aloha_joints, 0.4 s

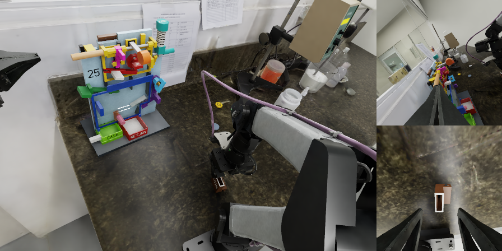R joints -27 69 38 -58 0 -19, 152 -307 79, 2 0 -100, -13 -99 0, 52. L joints 1 96 51 79 76 -3, 363 76 343, 23 -96 14, -83 -27 -48, 0. Camera -34 6 597, 54 -41 -74, -41 -89 20
[0.020, 1.676, 0.884, 1.374, 1.320, -0.060, 0.00, -0.473, 1.204, 0.665, -1.015, -0.001, -0.338, 0.58]

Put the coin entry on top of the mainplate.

[0.020, 1.676, 0.884, 1.374, 1.320, -0.060, 0.00, -0.471, 1.254, 0.587, -0.885, 0.003, -0.327, 0.58]
